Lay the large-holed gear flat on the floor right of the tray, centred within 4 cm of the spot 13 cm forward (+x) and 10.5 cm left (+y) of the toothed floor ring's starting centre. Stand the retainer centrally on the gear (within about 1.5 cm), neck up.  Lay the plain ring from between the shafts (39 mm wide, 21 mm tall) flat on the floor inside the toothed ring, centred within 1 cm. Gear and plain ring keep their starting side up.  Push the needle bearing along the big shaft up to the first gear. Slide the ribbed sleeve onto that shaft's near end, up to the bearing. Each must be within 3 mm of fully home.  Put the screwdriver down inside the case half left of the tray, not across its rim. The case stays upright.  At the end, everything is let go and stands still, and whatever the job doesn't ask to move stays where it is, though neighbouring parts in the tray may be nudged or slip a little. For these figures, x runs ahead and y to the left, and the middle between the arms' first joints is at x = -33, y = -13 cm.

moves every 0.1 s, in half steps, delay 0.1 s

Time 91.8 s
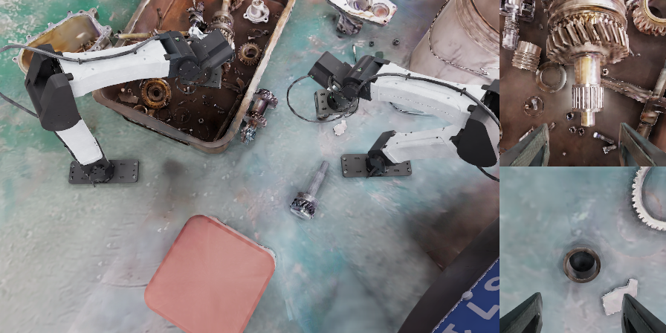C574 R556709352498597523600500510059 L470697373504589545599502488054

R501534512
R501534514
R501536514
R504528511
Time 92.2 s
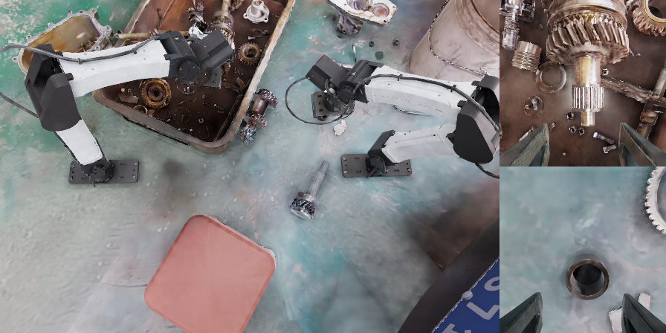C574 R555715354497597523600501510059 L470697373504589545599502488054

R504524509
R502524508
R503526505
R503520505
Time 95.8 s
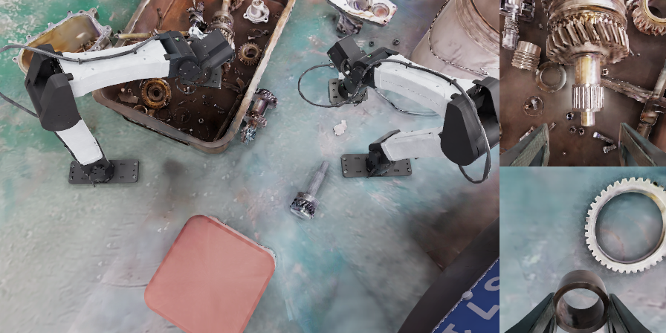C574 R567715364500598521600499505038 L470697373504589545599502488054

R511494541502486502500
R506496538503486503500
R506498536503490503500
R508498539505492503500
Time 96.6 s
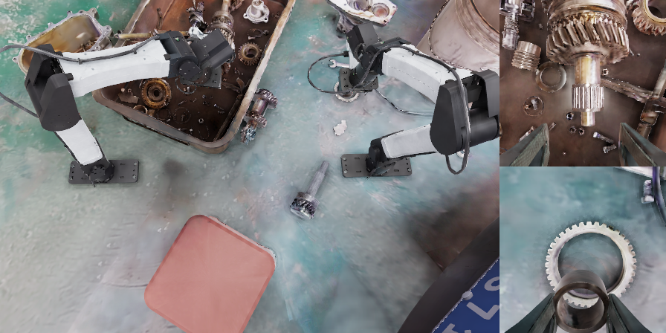C574 R575716372500598521600499507038 L470697373504589545599502488054

R497504525505494503500
R497506525505494503500
R498506519
R496506511
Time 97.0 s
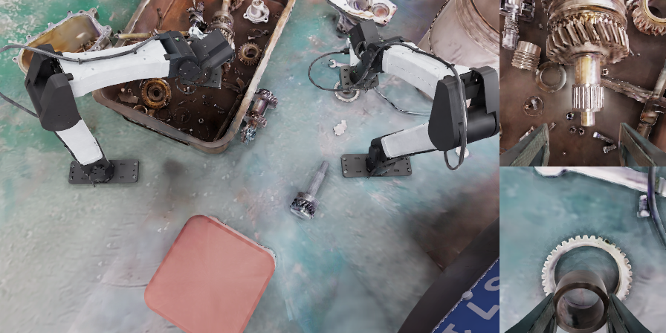C574 R575716375499597523600499508038 L470697373504589545599502488054

R495504507
R495504507
R495504507
R495504507
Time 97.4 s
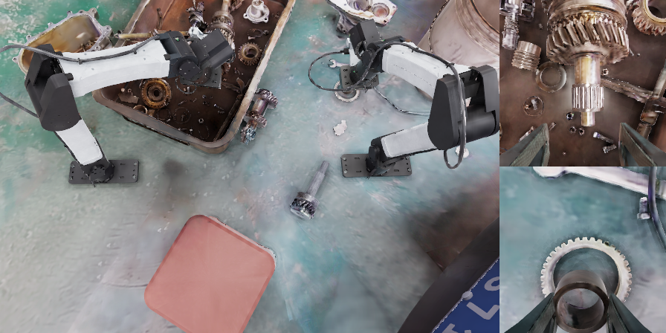C574 R575716375499597523600499509038 L470697373504589545599502488054

R497504505
R499502504
hold
hold
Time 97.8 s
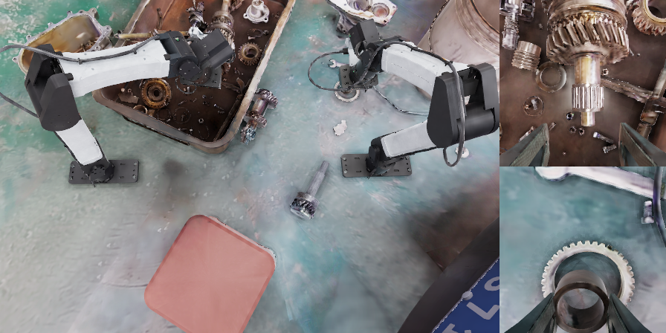C574 R575717376498597523599500510038 L470697373504589545599502488054

hold
hold
R500502502
R504504501
R506510501
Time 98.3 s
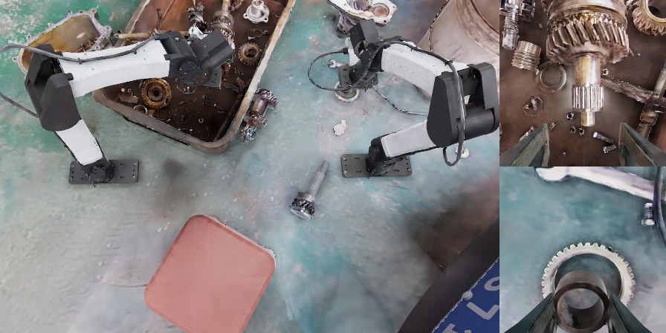C574 R575717376498597523599500511038 L470697373504589545599502488054

R508514498
R507520492
R506526489
R505528485494500499500
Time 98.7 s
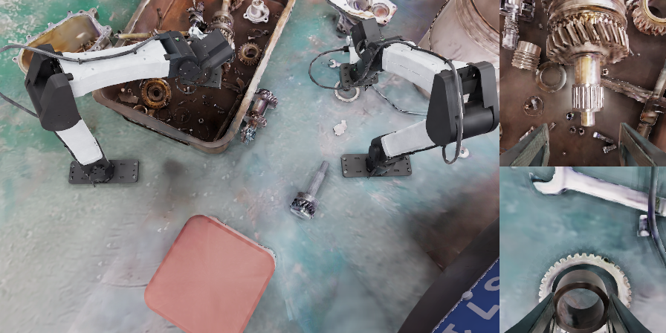C574 R575718378497597525599500510038 L470697373504589545599502488054

R504526483493500497500
R504520483494500499500
R505516485
R505514485
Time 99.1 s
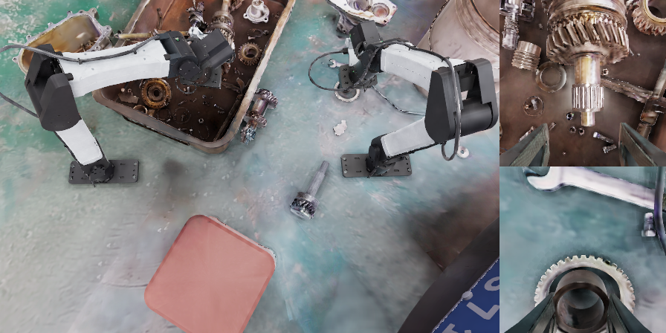C574 R576720378497597525599500510038 L470697373504589545599502488054

R505512485
R504512483
R503512485
R504510489
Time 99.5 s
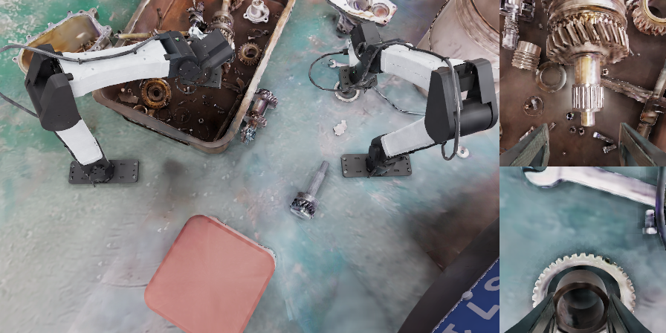C574 R576721377497597524599500510038 L470697373504589545599502488054

R501504494
R501502496
hold
hold
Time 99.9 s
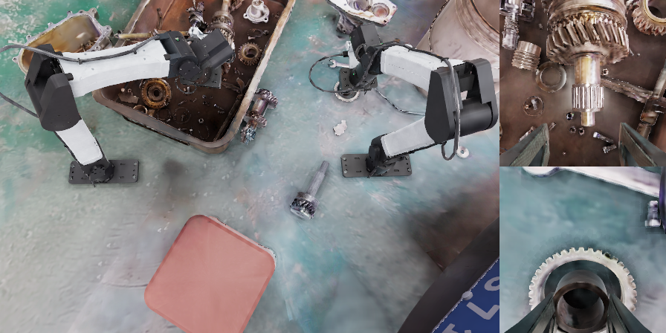C574 R576721376497597523599500510038 L470697373504589545599502488054

hold
hold
hold
hold
R500500500500500500509
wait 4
R500498500500500500514
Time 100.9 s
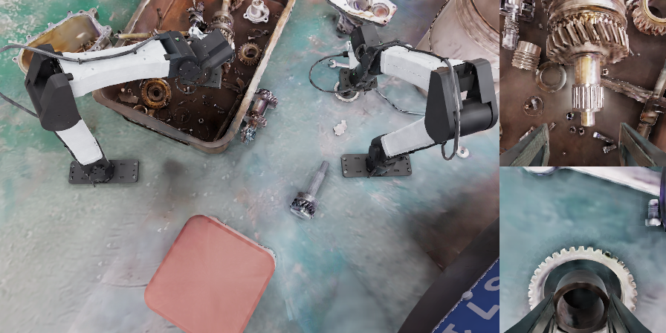C574 R576721376497597522599500510038 L470697373504589545599502488054

R500496500500500500508
R500486500
R500474500
R505446503504494501500
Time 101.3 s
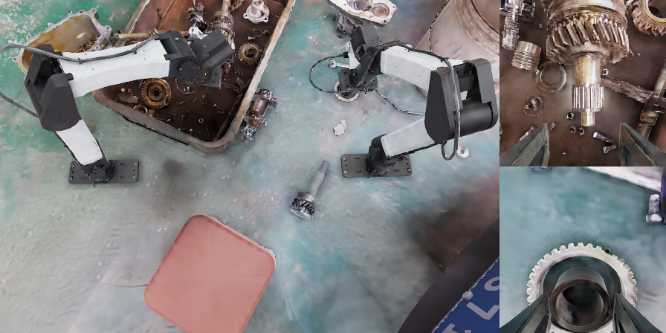C574 R577722375498598520599500510047 L470697373504589545599502488054

R504416511513488501500
R512382516519474504500
R519366512522462506500
R519372510522458506500
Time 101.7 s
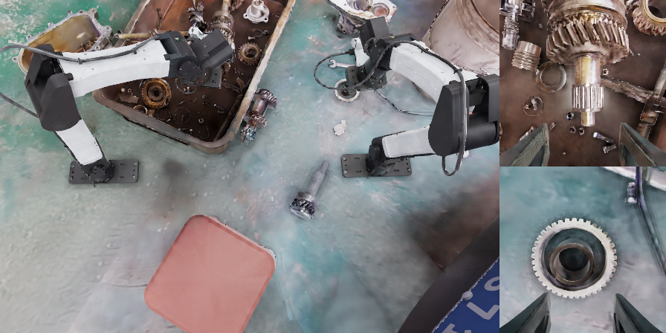C574 R580711372497598519599500516047 L470697373504589545599502488054

R512386510522458506500
R502426510515468505500
R497456513513478503500
R494474510509486502500
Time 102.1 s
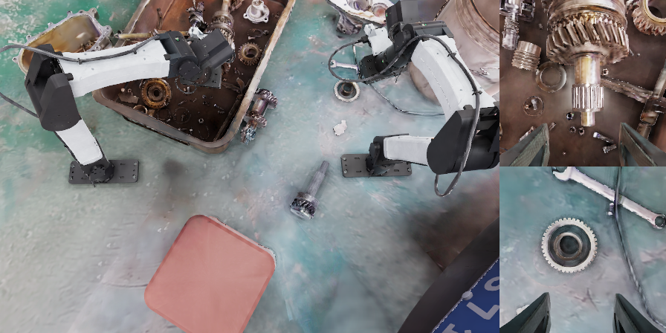C574 R583697372491596525595501531047 L470697373504589545599502488054

R495478507507492503500
R496478509507496503500
R496478509507498503500
R498482509506498501500
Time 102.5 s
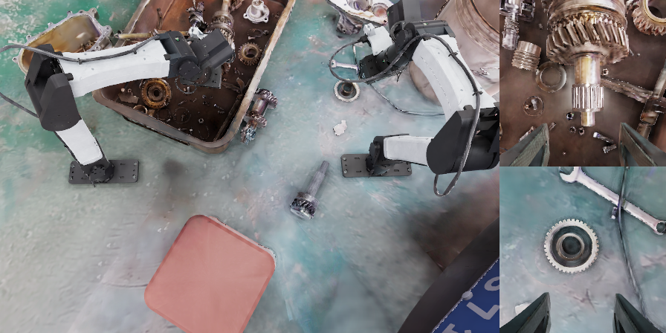C574 R582696372490596525594501535047 L470697373504589545599502488054

R499488504
R498494502
hold
hold
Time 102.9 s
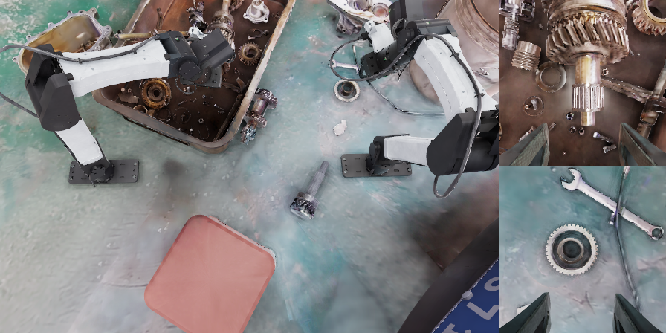C574 R582694373489596528593500536047 L470697373504589545599502488054

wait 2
L501514506
L505526513
L506544519
L498562521497500505500
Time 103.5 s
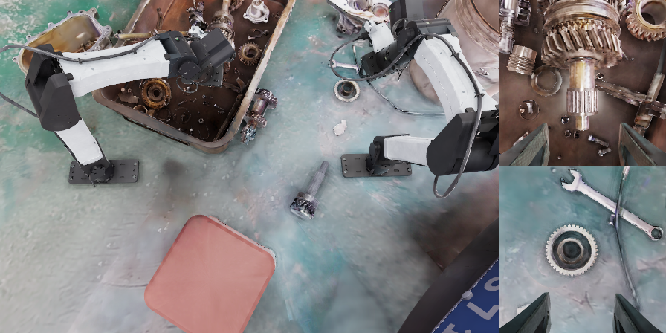C574 R582694373489595528593500536047 L472696374507588547599499489054

L491568514494500511500
L487570507492500512500
L491560506494502510500
L489556504494502510500
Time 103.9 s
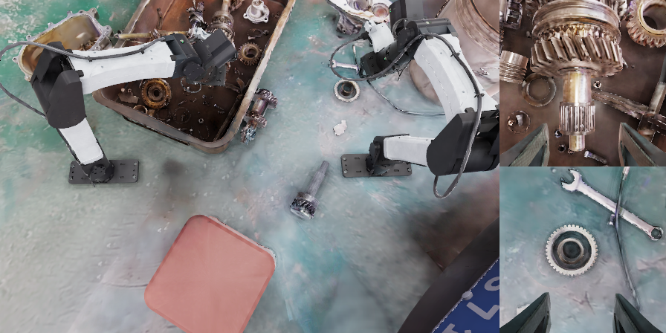C574 R582694373489595528593500536047 L473701377507588547599498489054

L486554501494500510500
L485554499494500510500
L485552499494500510500
L485548499494500510500
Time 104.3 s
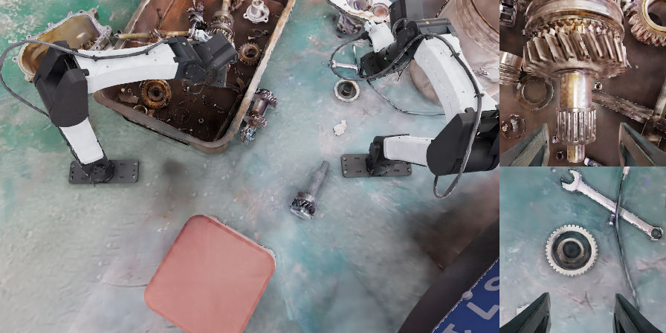C574 R582694373489595528593500536047 L473705378507588547599498489054

L485548499494500510500
L487550499495500507500
L485548499496500509500
L483544498494500510500
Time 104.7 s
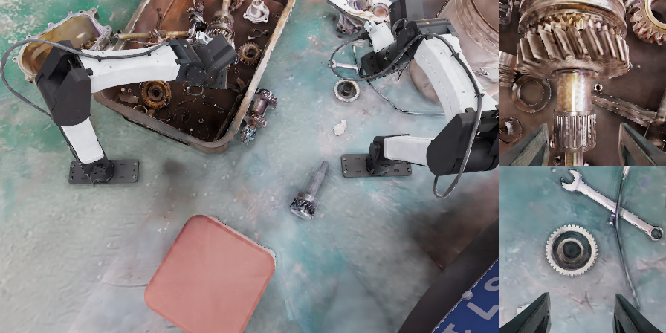C574 R582694373489595528593500536047 L473707378507588547599498489054

L485538499494500510500
L485536499494500510500
L485534499496500509500
L487532499495500507500
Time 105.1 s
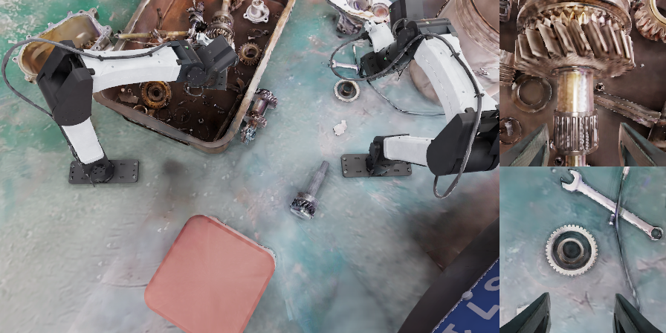C574 R582694373489595528593500536047 L473708378506588547599499489054

L487526499495500507500
L493516497
L498508498
hold
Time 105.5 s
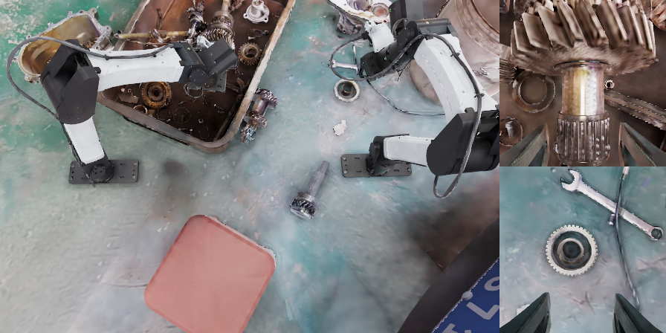C574 R582694373489595528593500535047 L471711378504589545599502489054

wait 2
L500502498500500500495
L498502498500500500495
L500500500500500500490
L502498502500500498490
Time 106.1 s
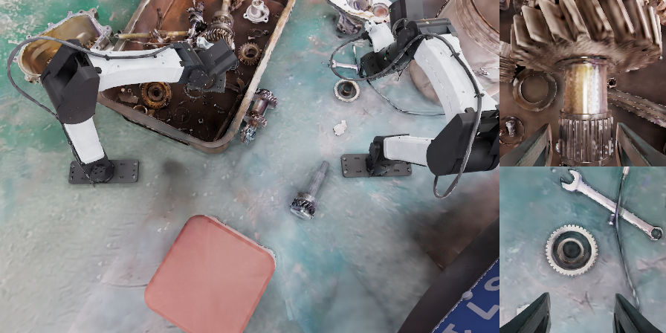C574 R582694373489595528593500535047 L471712378503589545599502489048

L502496502502500498490
L502496502502500498490
L500496502502500500490
L500498500500500500490
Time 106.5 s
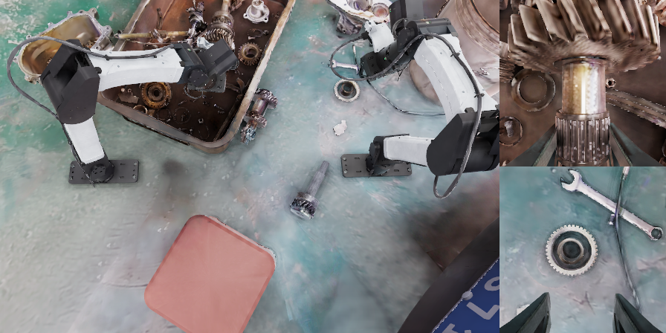C574 R582694373489595528593500535047 L471712378503589545599502489036

L500498502500500500495
L500496500500500500495
L500498502506500499495
L500498502510500500505
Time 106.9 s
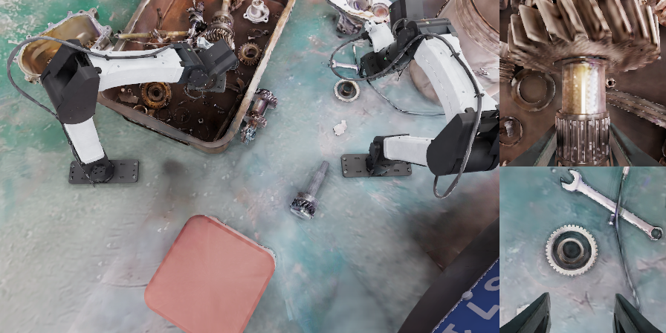C574 R582694373489595528593500535047 L471712378504589545599502489036

L498498500514500499500
L497498503518500500500
L495498503519500502500
L495498503519498502500
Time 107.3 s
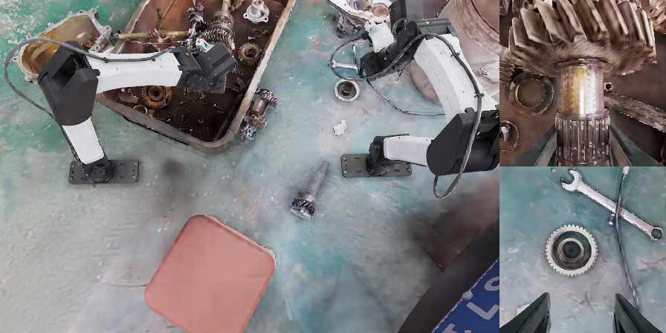C574 R582694373489595528593500535047 L472712378506586550599500489036

L493498506513500503500
L494498510509500504500
L494498511505500503500
L499498515
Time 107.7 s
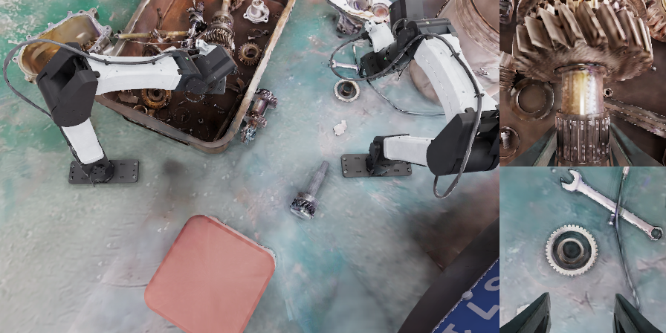C574 R582694373489595528593500535047 L472712379506584554599500488036

L499498516497500505500
L500498520491498504500
L502498526486498503500
L504498526484498501500
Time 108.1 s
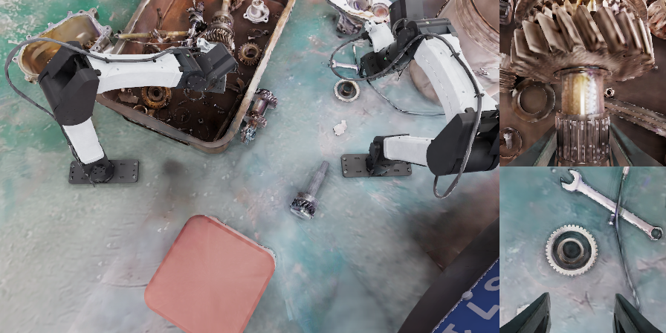C574 R582694373489595528593500535047 L472712380505586550599502488036

L504498528488498501500
L504498528494498499500
L502500526
L501500524
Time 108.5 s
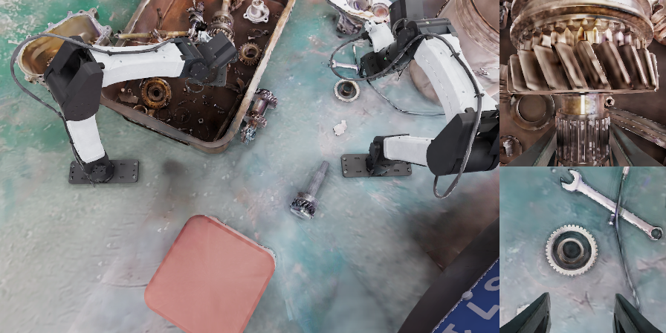C574 R582694373489595528593500535047 L472712383505589546599501488036

L502500526
L502500528
L501500524
L500500518
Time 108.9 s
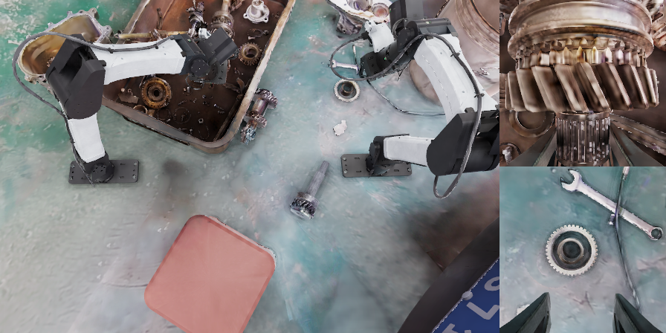C574 R582694373489595528593500535047 L472712385505589545599501487036

L499500516
L499500516
L499500516
L499500516
L499500515
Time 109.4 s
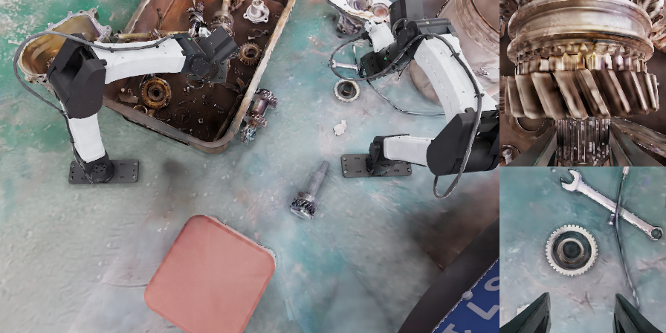C574 R582694373489595528593500535047 L472712385505590544599501487036

L501500512
L499500513
L499500513
L499500513
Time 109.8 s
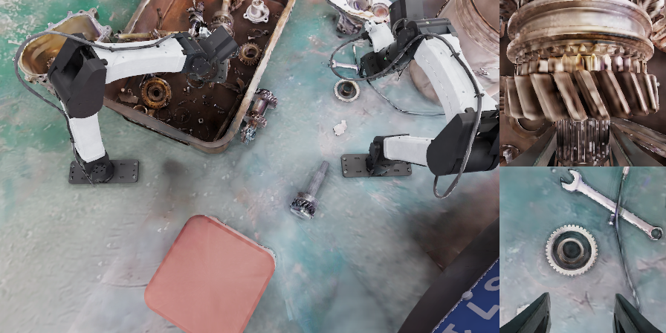C574 R582694373489595528593500535047 L472712385504590544599501487036

L499500513
L499500513
L499500513
L499500513
L499500513
L498500511
L500500508
L499500504
L498502502
L498502502502498502538
L498502502502498502538
L498498500502498500520
L503492497
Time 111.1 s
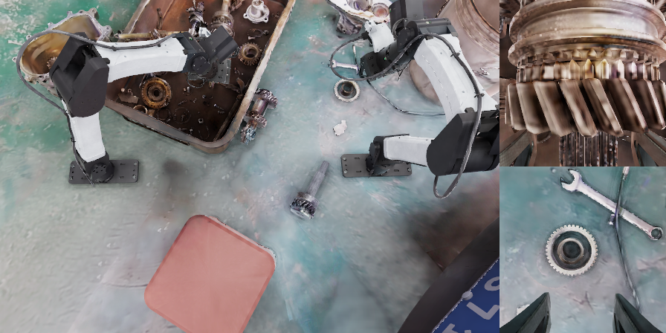C574 R582694373489595528593500535047 L472714386503590544599502488073

L505490495
L505490495
L505478493
L505464493
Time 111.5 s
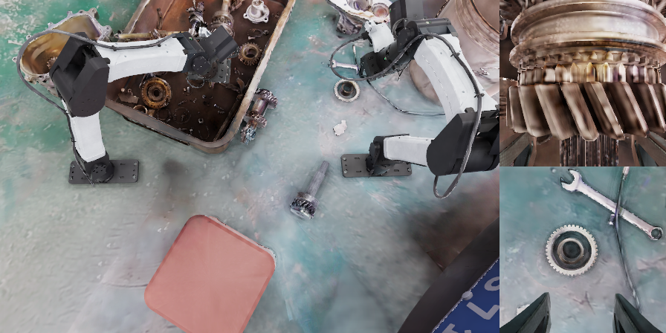C574 R582694373489595528593500535047 L472714386503590544599503489073

L505442495
L512420499503500495500
L504410501506502490500
L492412500508502490500
